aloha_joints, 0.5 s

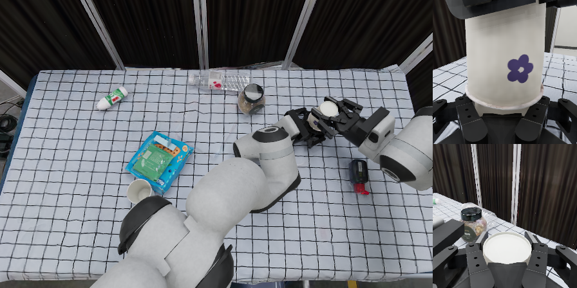R joints -47 39 24 -115 96 123 161, 663 -333 132, 72 66 -21, 68 -74 0, 51. L joints -40 76 0 -55 -138 145 104, 662 -365 29, 44 -87 -21, -89 -45 0, 64. Camera 261 -35 858, 35 2 -94, 3 -100 -1
[-0.699, 1.328, 0.007, -0.960, -2.410, 2.523, 1.808, 0.75, -0.812, 0.678, 0.426, -2.009, 1.678, 2.154, 2.813, 0.60]

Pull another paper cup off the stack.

[-0.704, 1.332, 0.015, -0.953, -2.403, 2.519, 1.795, 0.67, -0.838, 0.568, 0.458, -2.054, 1.676, 2.155, 2.872, 0.60]
